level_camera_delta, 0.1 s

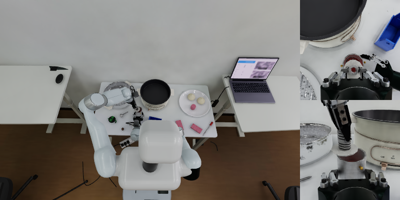R -88 1428 695, 3 42 91, 100 0 -3, 64. L -103 1329 693, 25 97 9, 34 0 -94, 24. Camera 1465, 1 86 50, 100 -1 0

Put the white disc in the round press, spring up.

R500500500500500500459 L506503502500501502476
